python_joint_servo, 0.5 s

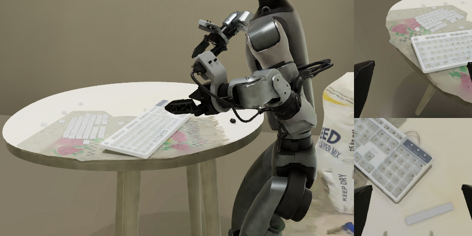R joints -4 -50 -43 -29 9 58 80, 239 -270 170, 61 43 -66, 61 -79 5, 79. L joints 13 18 79 -40 -24 50 -84, 151 282 174, 89 -36 -26, -36 -93 7, 82. Camera -86 1163 423, 26 -92 -30, -96 -27 0
right.servo_j([-0.073, -0.881, -0.746, -0.504, 0.163, 1.006, 1.405])
right.gripper.move(0.079)
left.servo_j([0.221, 0.314, 1.374, -0.697, -0.419, 0.875, -1.461])
left.gripper.move(0.082)

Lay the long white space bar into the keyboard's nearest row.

right.servo_j([-0.172, -1.122, -0.395, 0.053, 0.116, 0.042, 1.522])
right.gripper.move(0.062)
